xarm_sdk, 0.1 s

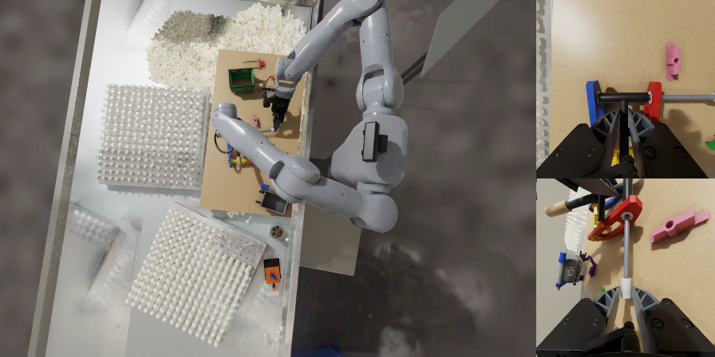R 334 -114 113, 12 72 -68, 15 -69 -71, 15. L 488 -52 122, -1 -1 -100, -98 -22 1, 12. Camera 334 175 1167, 1 -7 -100, -99 -10 0
right.set_servo_cartesian([333.6, -114.3, 113.0, -133.8, -10.9, 1.1])
right.set_gripper_position(155)
left.set_servo_cartesian([488.5, -52.1, 122.3, 179.2, -0.3, -77.5])
left.set_gripper_position(122)

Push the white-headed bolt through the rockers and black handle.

right.set_servo_cartesian([339.6, -113.6, 113.1, -133.4, -10.5, 1.5])
right.set_gripper_position(0)
left.set_servo_cartesian([488.5, -52.0, 122.5, 179.3, -0.3, -77.5])
left.set_gripper_position(0)
